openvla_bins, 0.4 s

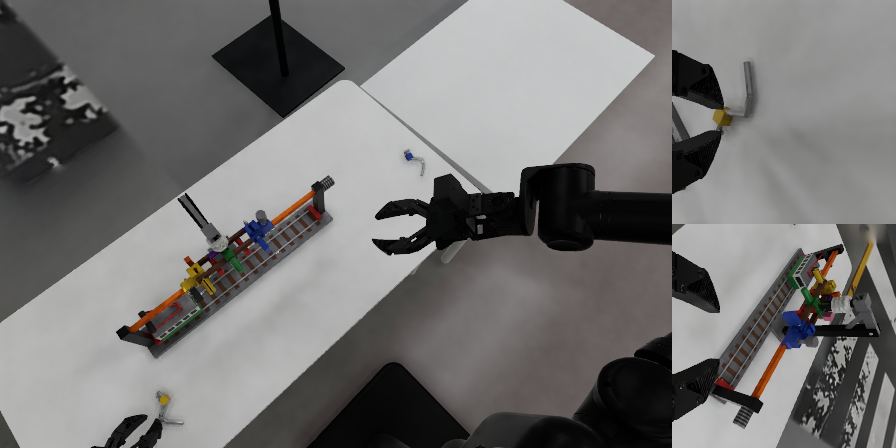R 86 10 848, -81 10 57, 16 -91 39, 46. L -411 433 907, 12 -20 97, -97 -25 7, 19. Camera 1053, 0 -39 -92

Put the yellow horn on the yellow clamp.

128 128 128 128 128 128 138 130 127 133 127 129 129 60
